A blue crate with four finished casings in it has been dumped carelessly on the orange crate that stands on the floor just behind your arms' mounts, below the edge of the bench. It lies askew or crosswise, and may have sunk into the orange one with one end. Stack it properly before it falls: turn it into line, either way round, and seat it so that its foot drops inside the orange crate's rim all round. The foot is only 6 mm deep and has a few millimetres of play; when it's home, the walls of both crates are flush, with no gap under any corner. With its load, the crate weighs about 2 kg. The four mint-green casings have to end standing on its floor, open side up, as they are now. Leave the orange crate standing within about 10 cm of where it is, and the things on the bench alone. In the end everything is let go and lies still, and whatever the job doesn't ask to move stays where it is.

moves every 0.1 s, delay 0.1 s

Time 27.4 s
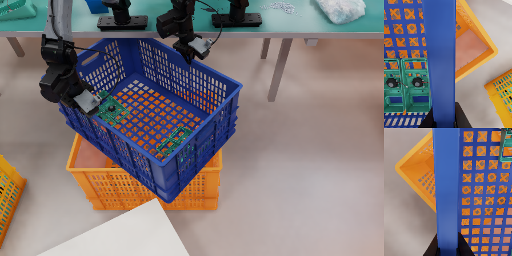C552 R500698484510599492437500422012 L409698421500600500437500422012

R504502501 L499501502
R504502501
R504502502
R504502501
R504502501
R504502501500501498538 L499501501500501500538
R503502501500501498538 L500501501500500500538
R502502504502500499525 L500501500500500500525
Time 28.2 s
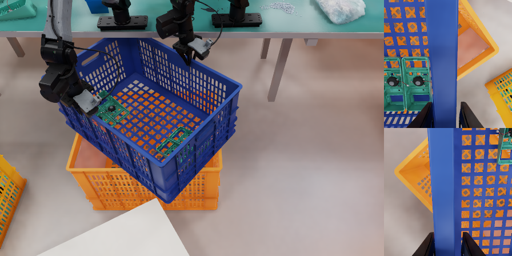C552 R501698482513598487435499424049 L409698422499600501437500422049

R500502510505498502500
R498502511505498503500
R498502511505498503500
R498496510505498502527 L501495499499500499527
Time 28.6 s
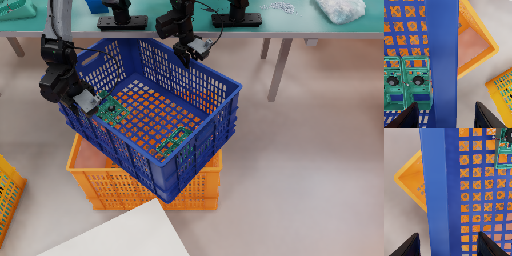C552 R501698482513598488434499425049 L409698422499600501437500422049

R499489509504498501527 L501488500500500499527
R497479506502498501513 L501479500499500499512
R490470501499498504500 L500469496
R485461498497498505500 L499457492496500500500
